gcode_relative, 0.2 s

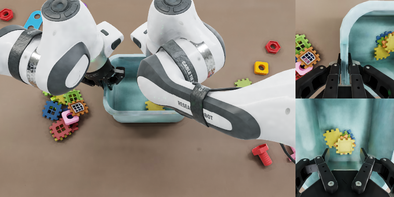R 503 -18 91, -4 2 -100, 100 4 -4, 70. L 489 130 101, 1 -12 -99, 7 -99 12, 14. Camera 150 0 856, 38 2 -93, 6 -100 1

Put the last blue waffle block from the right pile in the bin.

T1 G91 G1 X1.4 Y-17.8 Z33.6 A0.4 B-0.1 C1.1 S70.8
T2 G91 G1 X0.0 Y0.0 Z0.0 A0.0 B0.0 C0.0 S0.1
